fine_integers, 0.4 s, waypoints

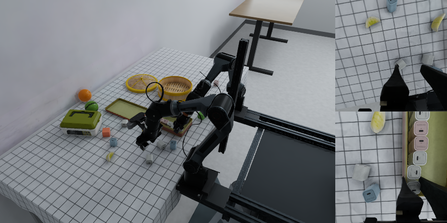R 181 75 38, 31 -3 -95, -6 -100 1, 32. L 224 296 104, 26 -6 -96, -20 -98 1, 54. Camera -213 932 875, 37 -70 -61, -88 -47 1
18079,7473,3767,30808,-822,4942,3182,22445,29552,10402,30640,-3090,4141,5432

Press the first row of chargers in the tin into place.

19119,7348,3647,30790,-888,4947,7005,22877,29510,11776,30527,-3069,4996,5495
